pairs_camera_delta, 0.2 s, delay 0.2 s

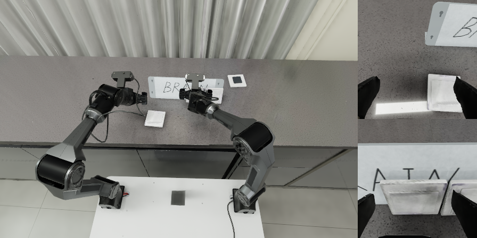R 77 -126 920, 5 -31 95, 100 5 -4, 94. L -190 -85 827, 11 -4 99, 99 4 -11, 97. Camera 785, -1 -54 -84

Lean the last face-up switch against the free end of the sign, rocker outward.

R: position x=+45 y=+8 z=-57 rotation rx=-2.3 ry=+1.2 rz=+0.7 grip=-1 | L: position x=+80 y=+20 z=+26 rotation rx=-14.2 ry=-2.6 rz=+4.6 grip=+1
